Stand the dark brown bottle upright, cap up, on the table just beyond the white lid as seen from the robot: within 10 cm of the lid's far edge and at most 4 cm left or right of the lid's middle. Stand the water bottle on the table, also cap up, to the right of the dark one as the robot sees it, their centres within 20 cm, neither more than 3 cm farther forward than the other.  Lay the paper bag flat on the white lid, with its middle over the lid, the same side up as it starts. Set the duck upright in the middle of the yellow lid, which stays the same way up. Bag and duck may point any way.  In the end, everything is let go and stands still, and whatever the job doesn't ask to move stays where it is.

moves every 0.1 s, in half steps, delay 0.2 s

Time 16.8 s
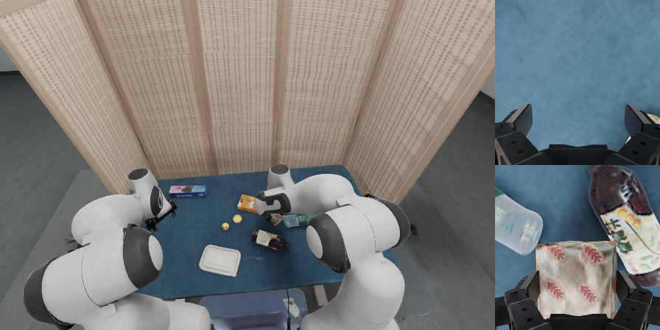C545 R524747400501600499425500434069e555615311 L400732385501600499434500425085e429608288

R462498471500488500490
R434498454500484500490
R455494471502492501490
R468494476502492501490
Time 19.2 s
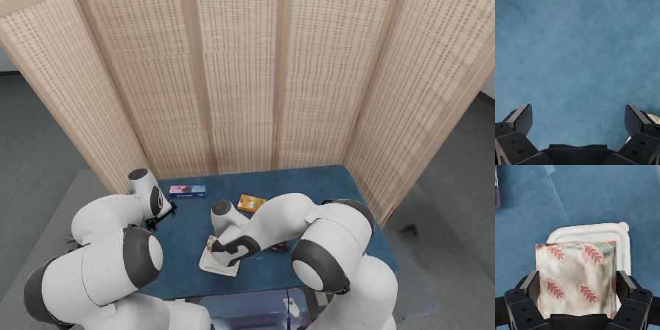C545 R472755362501600499471499404069e541616307 L400732385501600499434500425085e429608288

R500540510502492501490
R495534504500494500490
R491524499501494498490
R493518503
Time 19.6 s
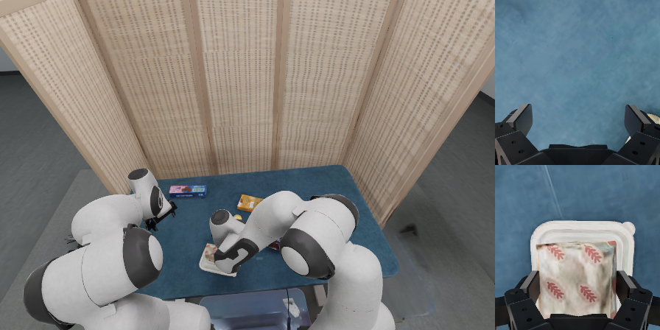C545 R470765360500600499479499402069e537621314 L400732385501600499434500425085e429608288

R497514505
R499514504
R497512505
R495512504
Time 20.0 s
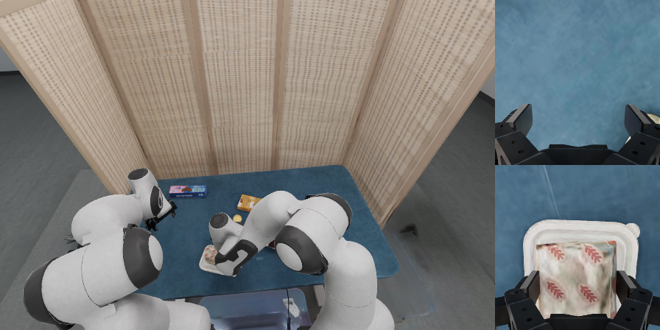C545 R469769360501600499482500402069e535623317 L400732385501600499434500425085e429608288

R495514504
R498510503
R498504503
R498498503
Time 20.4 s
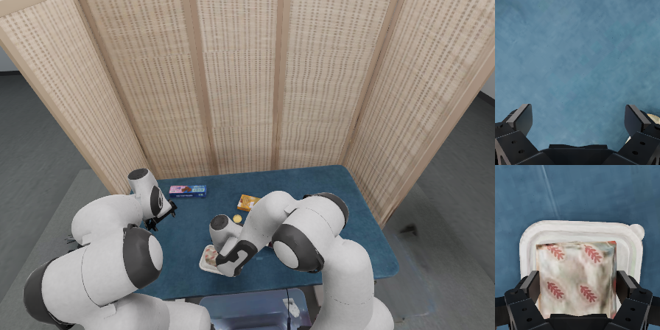C545 R469772360501600499482500402069e534624318 L400732385501600499434500425085e429608288

R498498503
R498498503
R498498503
hold
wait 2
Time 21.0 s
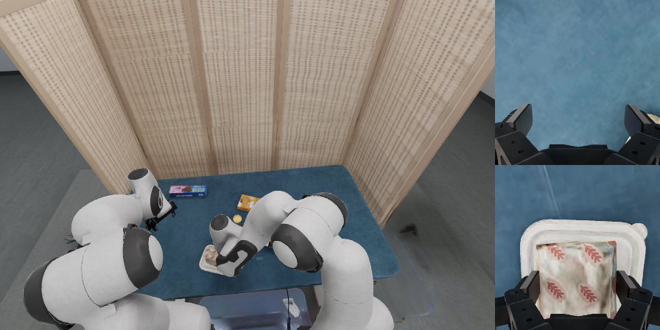C545 R469772360501600500482500402069e533625319 L400732385501600499434500425085e429608288

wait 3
R500500500500500500516
R500500500500500500516
R500500500500500500516
R500500500500500500510
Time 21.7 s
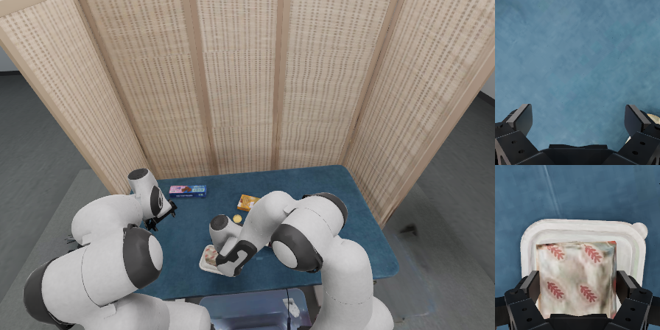C545 R469772360501600500481500402069e533625319 L400732385501600499434500425085e429608288

hold
hold
hold
R500470500
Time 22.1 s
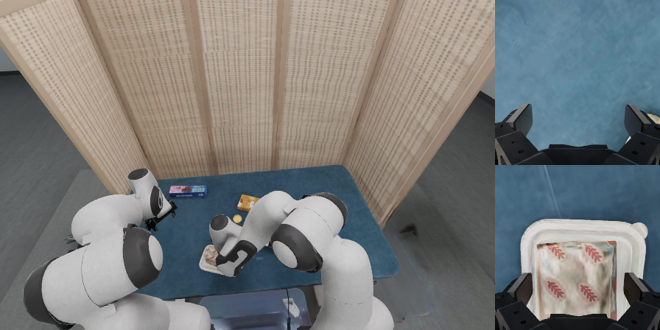C545 R469772360501600500481500402085e534624318 L400732385501600499434500425085e429608288

R500442500
R504418501
R512422501499500502500
R513432502
R510462500498498503500
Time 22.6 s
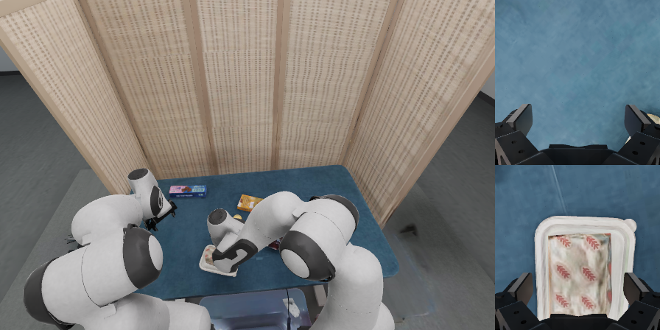C545 R469760361501600501481501402084e538619312 L400732385501600499434500425085e429608288

R521466508499496504500 L521506505500506500500
R536466515500496507500 L541510511500514500500
R549448527500496510500 L555514516500516500500
R553458525500494510500 L558514518500518500500
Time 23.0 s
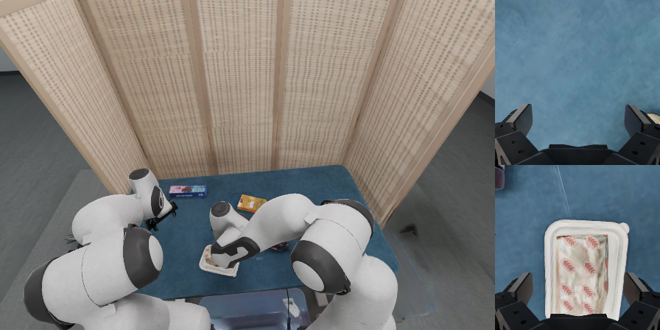C545 R473751363499600500483500401084e542615304 L403732386501600499431500427085e429608289

R553478522499492509500 L561516521498522499500
R557490530500494510500 L570518522498522499500
R540490523502496508500 L547514516500514500500
R538486519502494508500 L545512516500514500500
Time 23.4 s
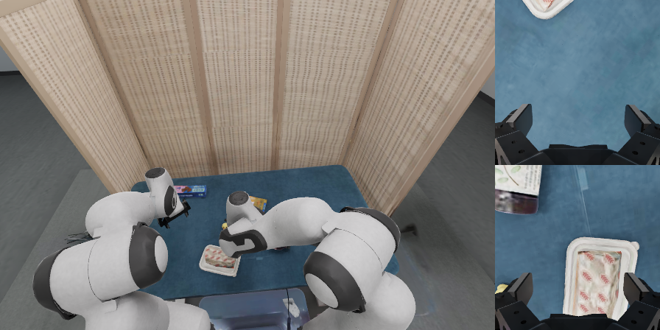C545 R484744369493600501487500401084e547611296 L415735389500600499421500438085e431608291

R542488520500494507500 L552512517500518500500
R561486535500494510500 L573518521500522500500
R546492525500496507500 L552516519500516500500
R538490519500496507500 L545512516500514500500
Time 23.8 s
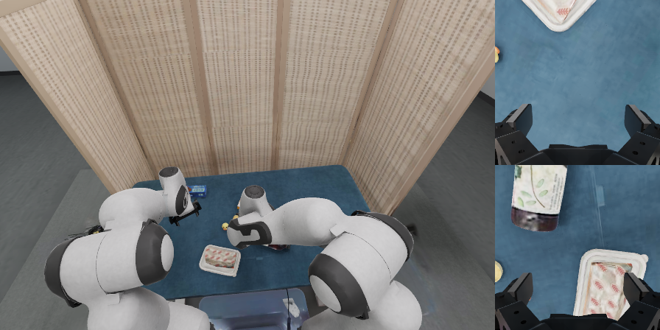C545 R493741374487599501490500400084e550610294 L427737392500600499414499449085e433608295

R542488520502494508500 L551510518500518500500
R562484533500494510500 L574518522498522499500
R546492522499494509500 L553518518498516499500
R537492521499494509500 L541516519500516500500
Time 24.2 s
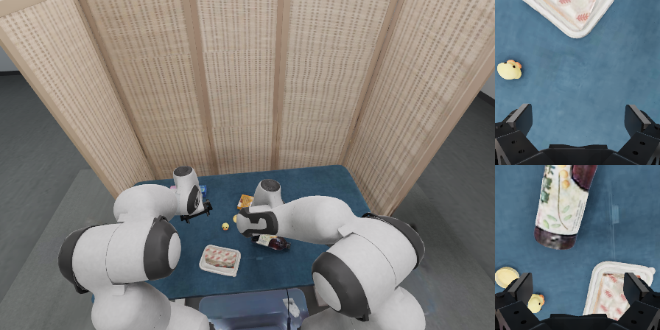C545 R502739380482598501494500400084e552609292 L438740395499600500408499461085e436609299

R542488524500494510500 L549516517501520498500
R562486533500494510500 L571524520500522500500
R544488524500496507500 L553522518498514499500
R534490521500496507500 L537528516500516500500
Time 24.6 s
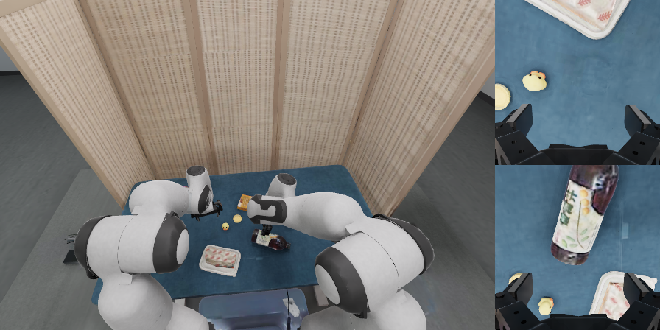C545 R512737385476597500498500400084e554609292 L449743399500600500403500475085e439610304

R541488526499494509500 L539536515500522500500
R565486536499492512500 L559550517500524500500
R545492526499494509500 L544538514498516499500
R534494521500496507500 L518530510499510497500
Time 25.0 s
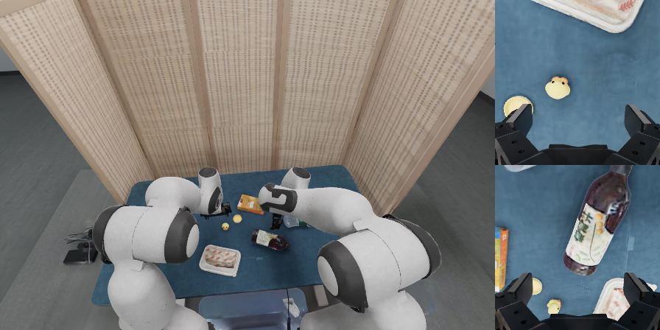C545 R522734391471596499502500400084e557609293 L459749401499600500401499489085e443613311

R538490526500494507500 L502534504499512497500
R564484537499494512500 L511552505500514500500
R545490526499496509500 L514540505500508500500
R533494523500494507500 L505512506
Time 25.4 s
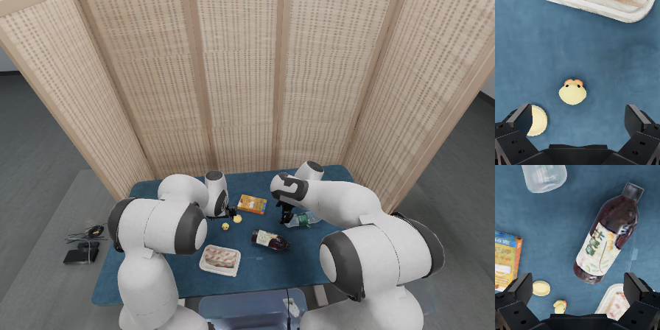C545 R532732396466594498505500400084e559610296 L463757403500600500400500499085e446616317

R534490524500494507500 L499494502
R564484537499494512500
R548490526499496509500 L501504498
R533492523499494509500
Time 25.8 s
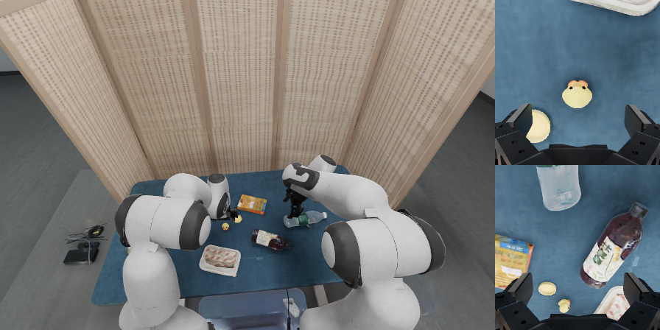C545 R541729401461592496509500400084e561611301 L464760403500600500400500501085e448617320

R528490522500494507500
R550488530499496509500
R546492525499496509500
R517498514499496504500
